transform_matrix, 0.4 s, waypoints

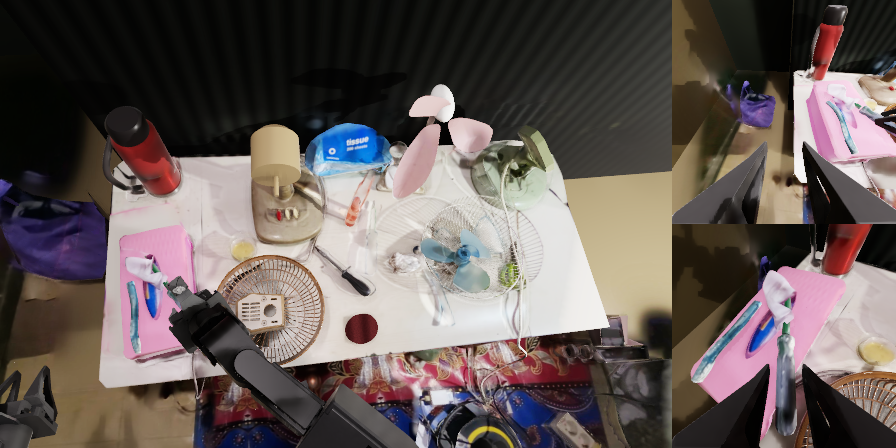R 534 209 112, 50 55 -67, 64 -76 -14, 37. L 421 430 188, 88 8 -47, 10 -100 1, 40. Camera 363 -2 967, 35 -10 -93, -8 -99 8
right matrix: 0.583 0.640 0.500 0.534 0.362 -0.756 0.546 0.209 0.727 -0.138 -0.672 0.112; gripper: 0.037
left matrix: 0.468 0.098 0.878 0.421 0.051 -0.995 0.083 0.430 0.882 0.006 -0.471 0.188; gripper: 0.040

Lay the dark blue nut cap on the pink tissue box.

right matrix: 0.560 0.634 0.534 0.539 0.329 -0.761 0.559 0.210 0.760 -0.137 -0.635 0.119; gripper: 0.039
left matrix: 0.468 0.098 0.878 0.421 0.053 -0.995 0.083 0.430 0.882 0.008 -0.471 0.188; gripper: 0.042
